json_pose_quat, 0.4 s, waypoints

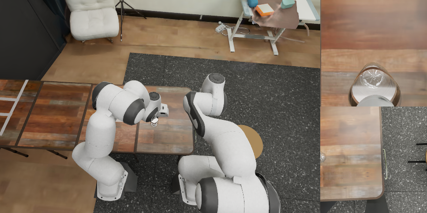R 326 -253 446, -2 2 -100, -4 -100 -2, 78. L 395 16 159, -1 1 -100, 0 -100 -1, 33. Camera -142 -31 1355, 46 1 -89, 4 -100 2
{"right": {"position": [0.326, -0.253, 0.446], "rotation": [0.010, -1.000, 0.020, 0.010], "gripper": 0.078}, "left": {"position": [0.395, 0.016, 0.159], "rotation": [0.003, -1.000, -0.002, 0.006], "gripper": 0.033}}

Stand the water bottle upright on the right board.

{"left": {"position": [0.403, 0.009, 0.147], "rotation": [0.000, -1.000, 0.005, 0.001], "gripper": 0.028}}
